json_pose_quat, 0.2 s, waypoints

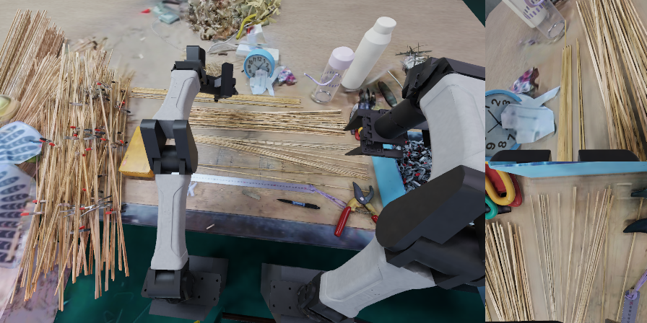R 399 -253 146, 19 0 -98, -98 1 -19, 73. L 631 96 71, 36 -79 -49, -82 -2 -57, 1. Camera 75 10 598, 45 5 -89, 10 -100 0
{"right": {"position": [0.399, -0.253, 0.146], "rotation": [0.068, -0.700, 0.708, -0.067], "gripper": 0.073}, "left": {"position": [0.631, 0.096, 0.071], "rotation": [0.108, 0.516, -0.692, 0.493], "gripper": 0.001}}

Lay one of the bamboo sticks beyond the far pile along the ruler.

{"right": {"position": [0.403, -0.269, 0.144], "rotation": [0.068, -0.705, 0.702, -0.066], "gripper": 0.074}}
